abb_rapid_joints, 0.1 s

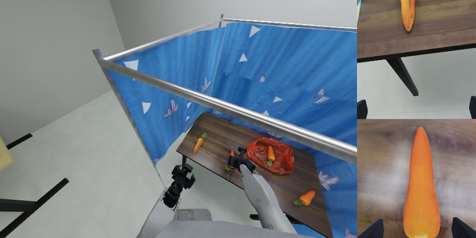R joints 20 -18 0 109 -52 -48 -43, 438 -342 84, 49 -19 -85, -37 -93 -1, 59. L joints -27 16 -27 -117 -9 34 4, 360 11 127, 69 -39 -61, -57 -81 -12, 89. Torso joints -183. Base. Camera 158 62 861, 66 0 -75, 0 -100 0
T_ROB_R: MoveAbsJ [19.6,-17.9,0.0,108.9,-52.4,-47.6,-42.5], vmax, fine, tool0;
T_ROB_R: g_MoveTo 58.5;
T_ROB_L: MoveAbsJ [-27.1,16.2,-27.0,-117.5,-9.0,34.1,4.1], vmax, fine, tool0;
T_ROB_L: g_MoveTo 89.4;
Set_torso [-182.7];
Set_base [0.0,0.0,0.0];

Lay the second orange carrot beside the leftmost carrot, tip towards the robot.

T_ROB_R: MoveAbsJ [14.2,-20.0,1.6,101.9,-55.9,-49.3,-42.9], vmax, fine, tool0;
T_ROB_R: g_MoveTo 60.1;
